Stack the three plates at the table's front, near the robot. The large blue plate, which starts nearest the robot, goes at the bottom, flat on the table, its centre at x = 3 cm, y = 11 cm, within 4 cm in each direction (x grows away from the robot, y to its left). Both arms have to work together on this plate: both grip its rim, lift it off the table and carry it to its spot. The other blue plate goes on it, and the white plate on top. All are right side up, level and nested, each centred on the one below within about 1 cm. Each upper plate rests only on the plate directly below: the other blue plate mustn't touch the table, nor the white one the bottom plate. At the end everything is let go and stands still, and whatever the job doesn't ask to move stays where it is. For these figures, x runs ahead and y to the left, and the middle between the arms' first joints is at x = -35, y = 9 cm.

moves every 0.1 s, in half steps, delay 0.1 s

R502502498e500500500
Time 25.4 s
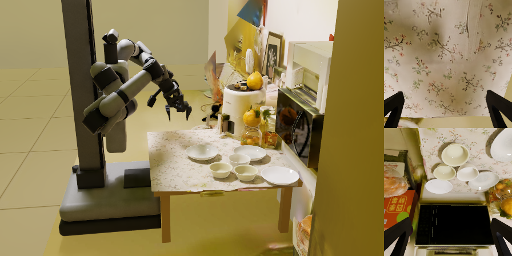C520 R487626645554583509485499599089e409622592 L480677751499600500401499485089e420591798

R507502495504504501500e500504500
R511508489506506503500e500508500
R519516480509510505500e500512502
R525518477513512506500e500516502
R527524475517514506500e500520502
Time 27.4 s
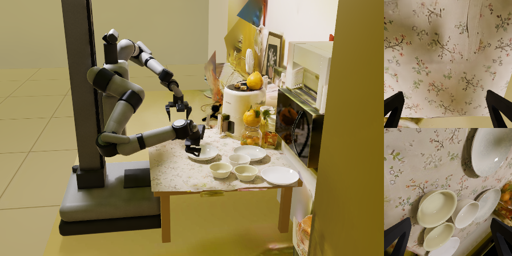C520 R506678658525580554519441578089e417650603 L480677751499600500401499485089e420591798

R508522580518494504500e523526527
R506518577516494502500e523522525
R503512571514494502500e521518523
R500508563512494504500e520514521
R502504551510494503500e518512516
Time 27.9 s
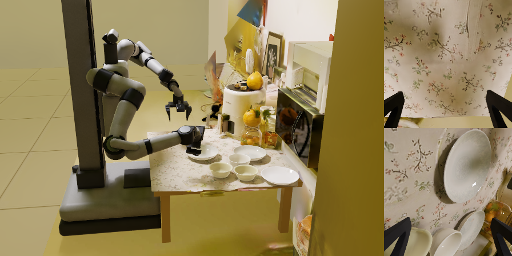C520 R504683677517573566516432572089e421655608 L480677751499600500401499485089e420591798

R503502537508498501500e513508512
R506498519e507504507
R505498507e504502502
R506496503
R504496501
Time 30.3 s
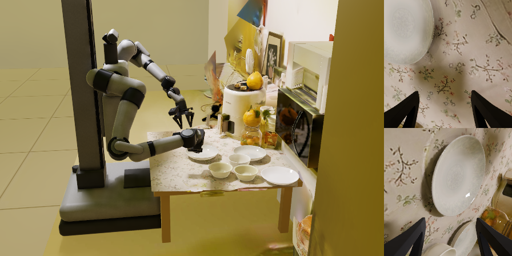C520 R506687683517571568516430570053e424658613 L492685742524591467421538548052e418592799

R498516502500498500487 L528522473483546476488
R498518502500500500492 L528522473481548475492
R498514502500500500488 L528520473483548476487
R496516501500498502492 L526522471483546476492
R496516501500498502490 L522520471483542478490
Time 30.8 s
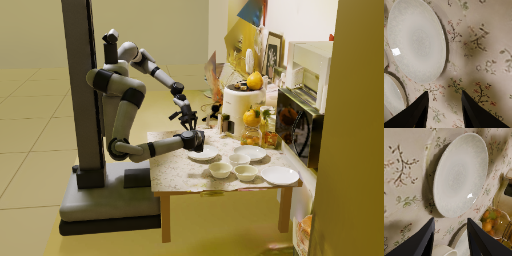C520 R506690684516571568516430569031e424659614 L500690737525579444458561568031e425602798

R496514501500498500494 L519518474484538482495
R496510501500498500495 L511512481489526489495
R496510499 L508506483493516491500
R496508499 L501504490497510496500
R496504499 L501502496
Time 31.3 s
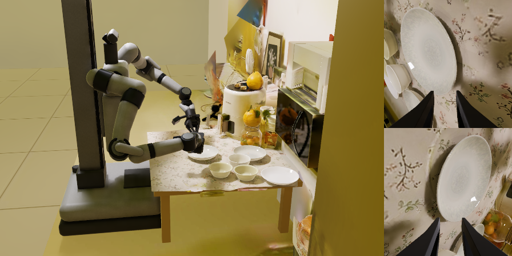C520 R506692684516571569516430569024e424660615 L503693734521572434479569569024e431611795

R496504499
R496504499
R496504499
hold
hold
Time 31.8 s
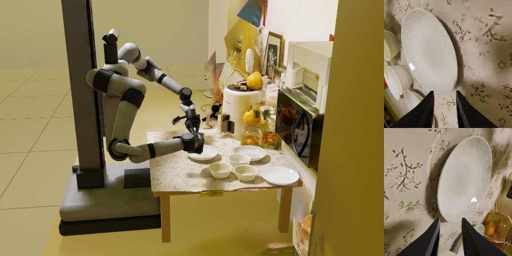C520 R505692684516571569515430569024e424660615 L503692734520572434479569569024e431611795

hold
R500510502 L501508496
R499518506 L501516492
R500534514 L500536484
R501544522 L501548478
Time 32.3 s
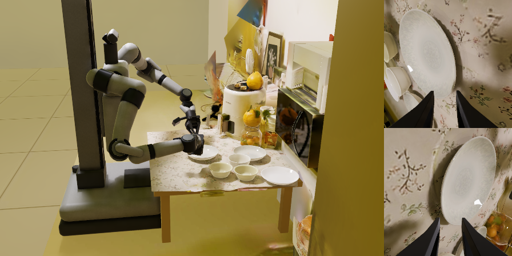C520 R505696685516571568515430570024e424662618 L503696733520572434480569569024e432614794

R503546527 L501548474
R505538527 L504540472
R507528525 L509528475
R507520523 L511522479
R508508517 L510514485
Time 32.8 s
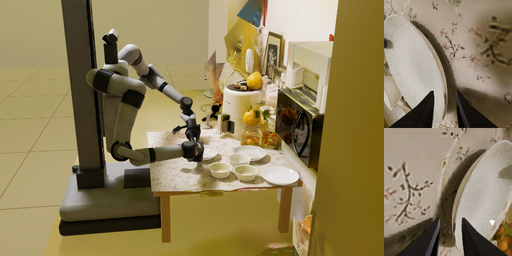C520 R505707691515571568516430570024e424666625 L504705727519572433480569569024e435621791

R507504511 L507510491
R505500505500502500476 L504506497500498500476
R502498502500500500476 L504504501500498500477
R502496500500500500490 L504502502502498500490
R504498499 L504502502
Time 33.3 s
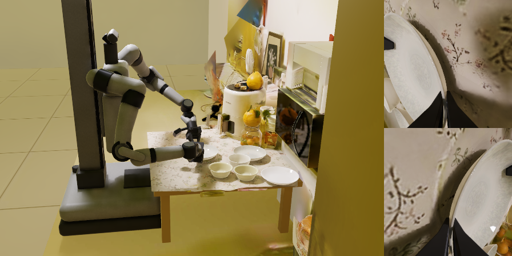C520 R506707693515571569516430569004e424667626 L504706725519572433480570569003e436623790

R504498499 L504500502
L504500501
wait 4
R500488502 L500490502
R498478502 L500480502
R498456502 L498456504
R498432504 L498432502
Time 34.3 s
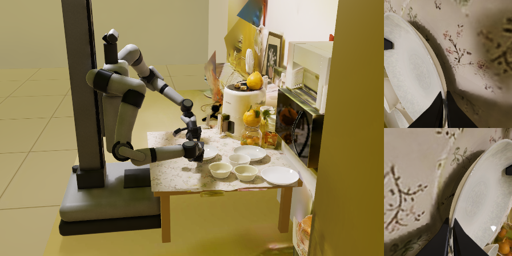C520 R506705692514572568517431570004e424666625 L504704725519572433479570569003e435620791

R487434510 L487432508
R474446517 L474444515
R463482521 L467478520
R457514521 L459512521
R470546512 L472542515
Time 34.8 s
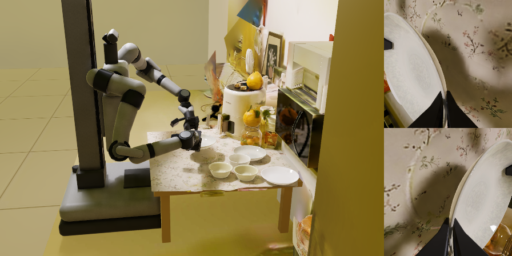C520 R501695695516572568516430570004e421665622 L499695728520572434480569569003e431613794

R485560508 L487556510
R496552503 L494552501
R498540502 L500542502
R502524500 L500524500
R501510504 L502512502
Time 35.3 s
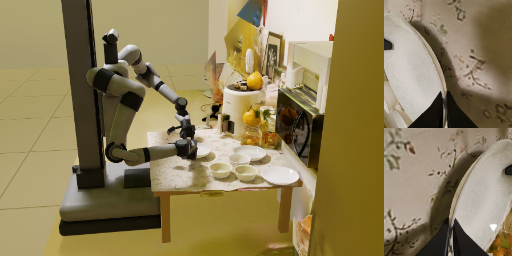C520 R498707696515572568516431570004e417668626 L496707729519572434478569569003e430618794

hold
hold
hold
hold
hold
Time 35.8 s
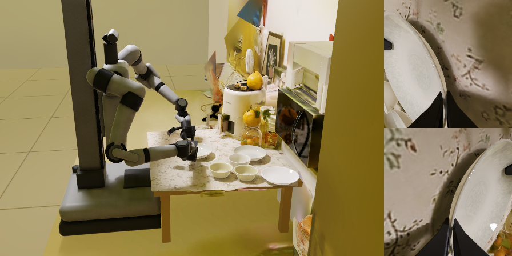C520 R499707697515572568516430570004e417668627 L497707729520572434479569569003e431619793

hold
hold
R500500500500500498518 L498500502500500500518
R500500500500500500518 L500500502500500500518
R500498500500500500514 L498500498500500500515
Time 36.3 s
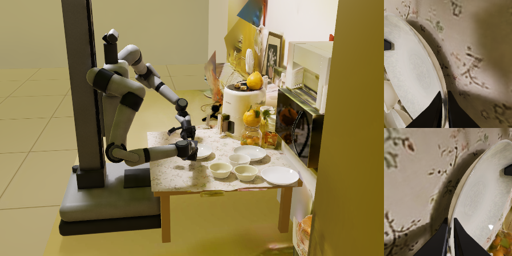C520 R499707697516571569515429569019e417668627 L497707729520572434479569569019e431619793

hold
L496500498
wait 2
R499496492 L498494504
R498488488 L496486512
R495474473 L495464524
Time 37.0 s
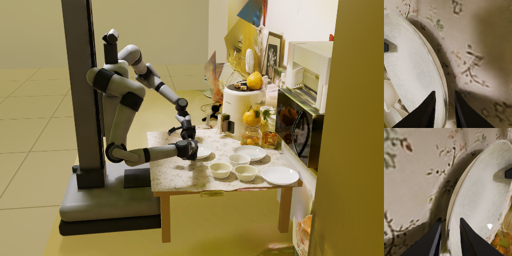C520 R499706696515571569516429569020e417667626 L497706730520572434479569569020e430618794

R492462465 L495448540500496500500
R507452446496512501500 L534442515498476500500
R518448438492520503500 L571448485498458500500
R529446431489528505500 L588462461500452500500
R538448428487534506500 L587468449498454500500
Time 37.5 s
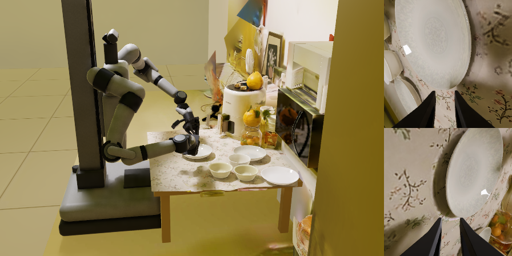C520 R503693683523574564526432569020e415663618 L509694733538571441463570561020e429613795

R539448430487534506500 L587482449500454502500
R539448434487532506500 L586490447498454502500
R528462453491524505500 L586498445496452501500
R518474470496514501500e501506508 L584508440496454501500
R507488489498506500500e500508512 L580512442496456503500
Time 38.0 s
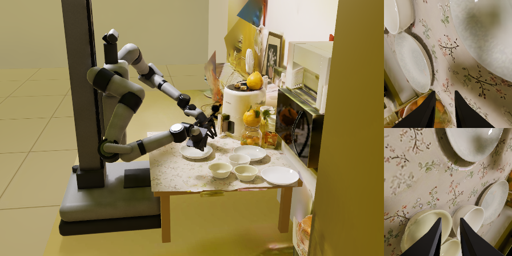C520 R511684668533581549546441567020e414661614 L532692722560571463442571540020e437621788

R504492497 L581510448498456502500
R500496502 L559508461498468502500
L537506466498480502500
R500496502 L516504484500492502500
L506504499
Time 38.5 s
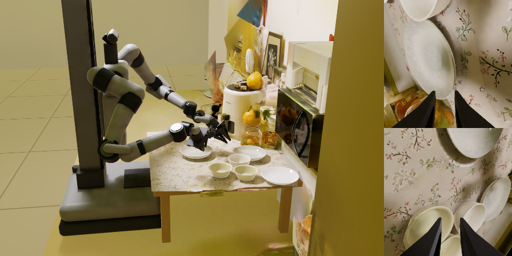C520 R511683668534581549546441566020e414662615 L546693713567570477433571522020e446632776

L500504502
L500504502
L499504504
L499504504
hold
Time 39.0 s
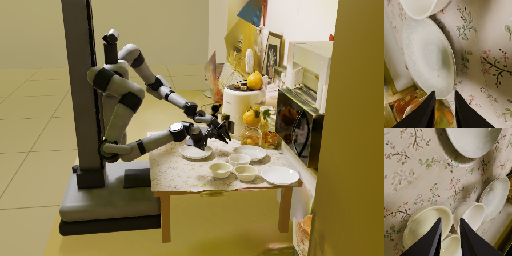C520 R511682668534580549546440566020e414662615 L546693713567571478433571522020e446632776

hold
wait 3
L502508500
L506516499
L516534498
L524544489
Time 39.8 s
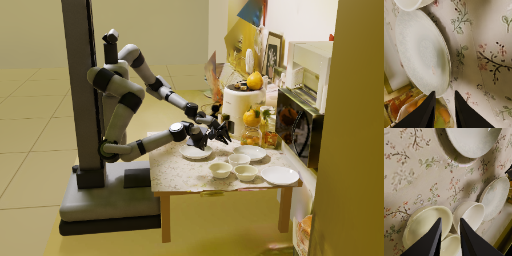C520 R511682668534580549546440566020e414662615 L547698716566573479431569524020e447633774

L526542483
L527534481
L525522479
L523514481
L516510484
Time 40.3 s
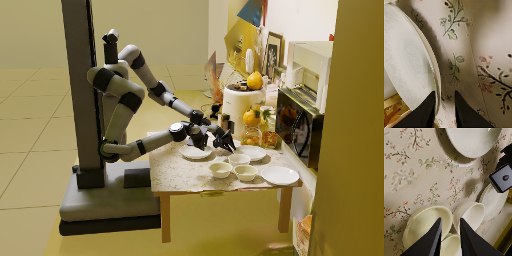C520 R511682668534580549546440566020e414662615 L553707714565573479431568524020e450638767

L512504487
L507498491497500496479
L505496493497500496479
L501500494498500500492
L498502498
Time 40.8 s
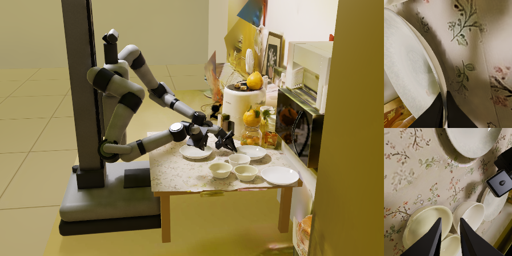C520 R511682668534580549546440566020e414662615 L555707713567571478432570523003e451638764

L498502498
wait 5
L500498500
L500492500
L502470502
L504448502
L496420499500502498497
L496398503501504496497
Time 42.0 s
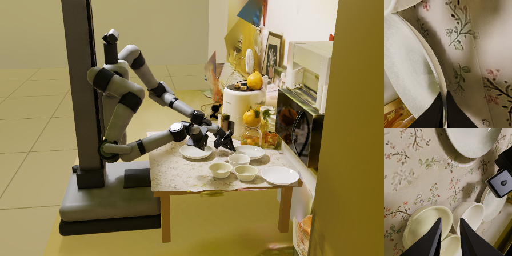C520 R511682668534580549546440566020e414662615 L552703712565573478431568523003e449636769

L460412513501516496497
L420442524502524498497
L388478538506530503497
L382490539506530503497
L387486534502530500497
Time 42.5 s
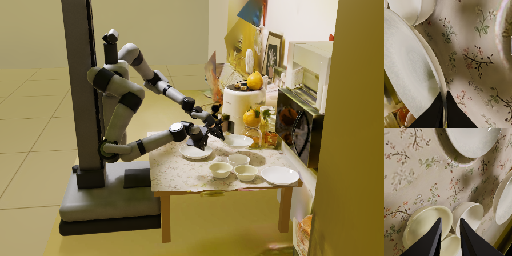C520 R511682668534580549546440566020e414662615 L530693716557575467435566539003e440623785

L395474529500530498497
L397470529500530498497
L393476529502530500497
L404486526502524498497
L417494521502520496497
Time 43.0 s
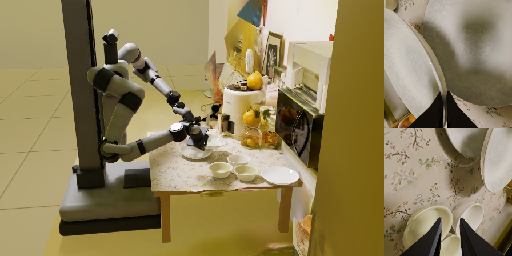C520 R511682668534580549546440566020e414662615 L503691723544577454445564554003e426610796

L436506514501512496497
L453510508499504496497
L473506503
L486498498
L499490496
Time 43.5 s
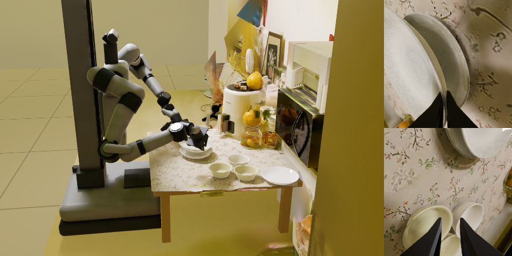C520 R511682668534580549546440566020e414662615 L490696726541578453447562557003e420606799

L503486492
L505486491
L505486493
L505486493
L505486493
L505490495
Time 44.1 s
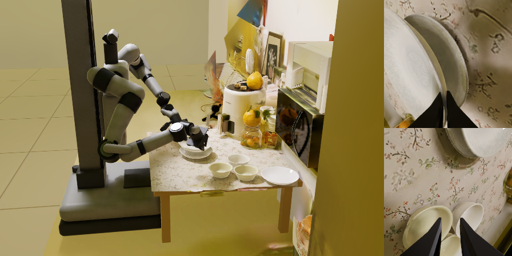C520 R511682668534580549546440566020e414662615 L490695725542577452448564557003e420605799

L504494499
L504496501
L502496500
hold
hold
hold
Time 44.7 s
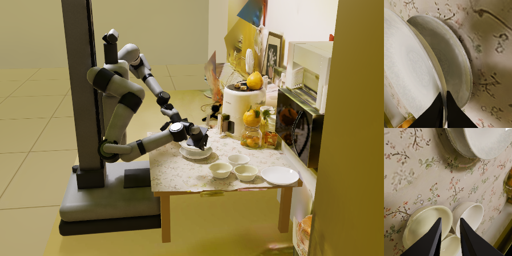C520 R511682668534580549546440566020e414662615 L490695725542577452448564557003e420606799

hold
L504506501500500498497
L506512501502500496497
L509528505507500495497
L509540505509502495497
L504540499
L501534494500500500497
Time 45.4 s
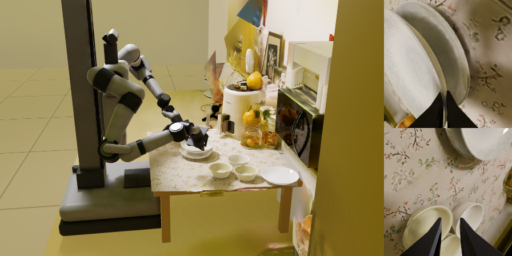C520 R511682668534580549546440566020e414662615 L493700727546577456452563561003e421608798

L501522496
L500516498
L502508498
L500506498
L500504498
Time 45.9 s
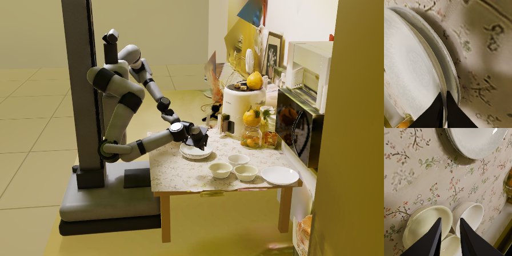C520 R511682668534580549546440566020e414662615 L492702726546577455452564560003e422611798

L500506500
L500506500
L500506500
hold
hold
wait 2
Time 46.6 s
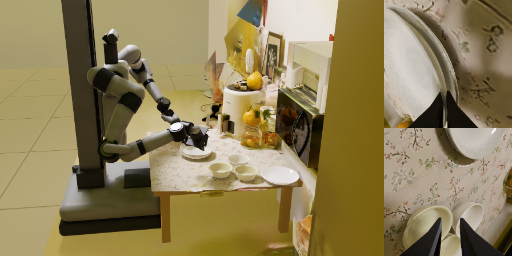C520 R511682668534580549546440566020e414662615 L492703726546577455452564560003e422611797

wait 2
R511502493500504500500 L500496498502500500514
R522502487500506500500 L502494496504500502508
R551506468498514498500 L502494500517500512514
R575508451496522498500 L498492498527500522507
R594508442496528498500 L496492499531500524509
R603504439497530496500 L492496503529500526505
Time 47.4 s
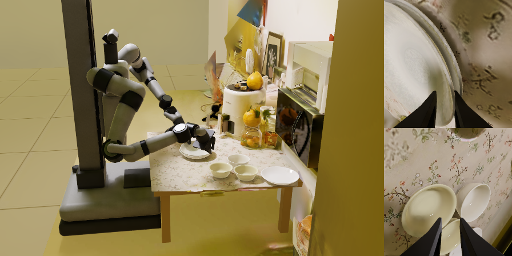C520 R524684659542581541554442561020e421661617 L494701728539587469447549569020e424609797

R609504434497532494500 L483500506523500523500
R609504437497530494500 L481498510518500516500
R607506437497530496500 L478490515511500511500
R609502437495530493500 L478480517503500506500
R606508445497528494500 L471460539501500504507
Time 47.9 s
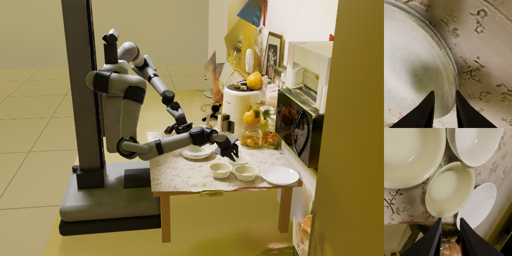C520 R551686641555580524567441546020e436658620 L493698728530593479444535575023e424604796

R603514455499524496500 L459450567503498506507
R584526477498514498500 L462440590503496504521
R569530497 L467438601502496502517
R543524508 L472452589502496502518
R526516505 L477464570501498504509
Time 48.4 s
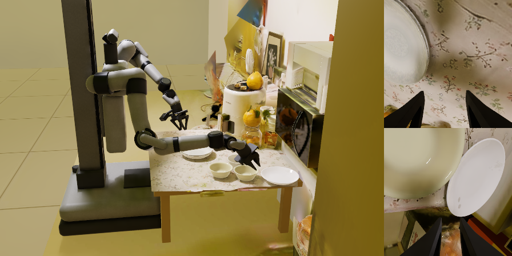C520 R570694634558580516571441538020e450653624 L485686748528594481442532575049e413589799

R511506506 L484482532499498504505
R505502507 L492494513
R499504504 L494502503
R499506504 L494502503
R499506504 L492502503
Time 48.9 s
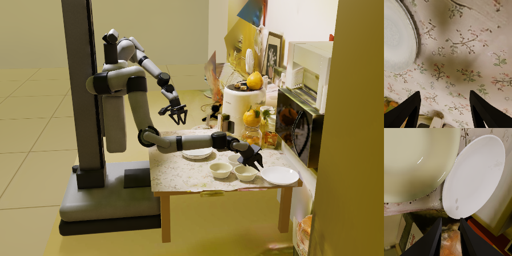C520 R572693635559579516570440538020e453651625 L484683751528594480443533575053e409584799

R499504504 L494502503
R498502504 L496502503
hold
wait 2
R506510501498502500500
R512520500
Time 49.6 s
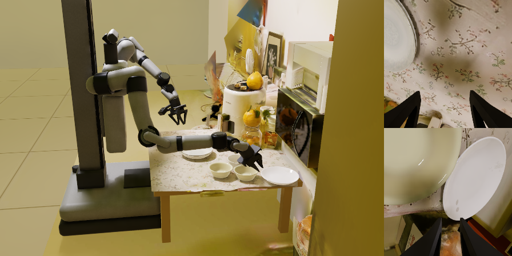C520 R572694635559579516570440539020e455650626 L484683751528594481442532575053e409584799

R524536499494504501500
R535542496492506501500
R534532504496506499500
R529518508
R525512507
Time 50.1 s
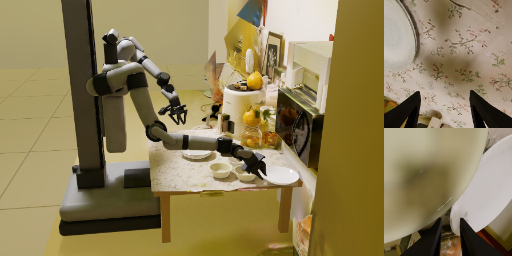C520 R577705636558581511572443540020e462645631 L484683751528594481442532575053e409584799

R521512507
R517506508
R513502508
R513506508500500498487
R513512506500500498487
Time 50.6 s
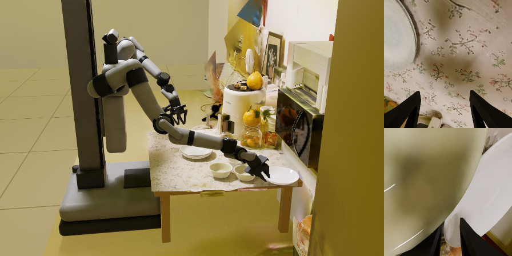C520 R581708636559580510572443539013e469639636 L484683751528594481442533575053e409584799

R509504507500500500488
R504502513502500502493
R499504508502498502494
R495510505502498502495
R496512503500500502495
